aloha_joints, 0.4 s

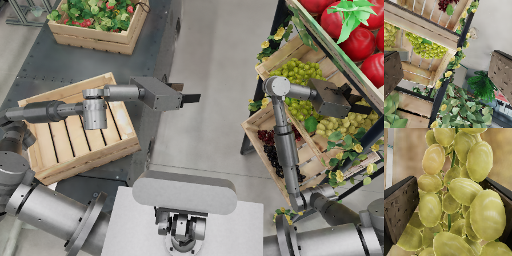R joints 138 -112 -82 -89 -93 114 28, 452 -478 507, 1 -98 -17, -91 -8 41, 52. L joints 40 71 -53 -129 -36 67 117, 411 60 534, 48 -72 -51, 64 68 -36, 78. Camera -155 -25 1313, 49 6 -87, 13 -99 0
[0.704, 1.234, -0.917, -2.257, -0.622, 1.170, 2.043, 1.00, 2.404, -1.947, -1.438, -1.554, -1.627, 1.993, 0.492, 0.67]

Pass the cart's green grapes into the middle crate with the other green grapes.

[0.704, 1.234, -0.917, -2.257, -0.622, 1.170, 2.043, 1.00, 2.409, -1.943, -1.436, -1.551, -1.623, 2.003, 0.466, 0.24]
